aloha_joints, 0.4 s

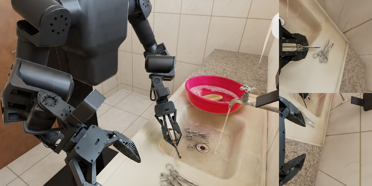R joints 19 -7 -28 -152 16 72 57, 372 -335 306, 77 22 -60, 25 -97 -2, 95. L joints -13 33 -54 -131 28 64 19, 351 -26 153, 56 -44 -71, -77 -60 -23, 10. Camera 496 -549 675, -44 75 -49, 86 50 0
[-0.231, 0.579, -0.945, -2.280, 0.480, 1.121, 0.335, 0.11, 0.339, -0.122, -0.486, -2.662, 0.284, 1.253, 0.999, 1.00]

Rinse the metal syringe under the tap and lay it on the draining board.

[-0.360, 0.546, -1.121, -2.278, 0.438, 1.151, 0.234, 0.00, 0.339, -0.122, -0.486, -2.662, 0.284, 1.253, 0.999, 1.00]
